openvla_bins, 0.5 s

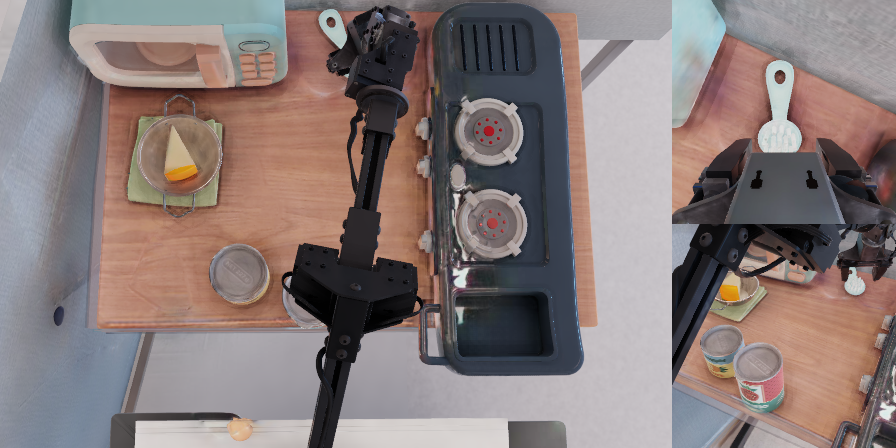R 29 -204 891, -18 -15 97, 90 -43 10, 50. Camera 888, 3 -18 -98

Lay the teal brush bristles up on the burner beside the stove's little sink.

128 127 145 126 127 126 52
